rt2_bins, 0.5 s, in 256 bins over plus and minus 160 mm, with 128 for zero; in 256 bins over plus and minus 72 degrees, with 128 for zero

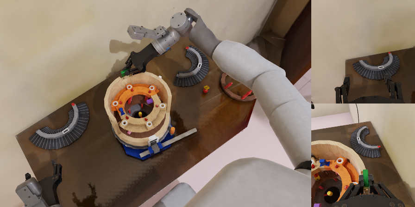R 582 -193 240, 22 83 -50, 97 -25 2, 10. L 468 216 212, 96 -15 -26, -16 -99 -1, 72. Camera 130 48 901, 37 -31 -88, -65 -76 0

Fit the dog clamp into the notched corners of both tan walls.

0 127 129 122 129 128 128 255 128 128 128 128 128 128 0
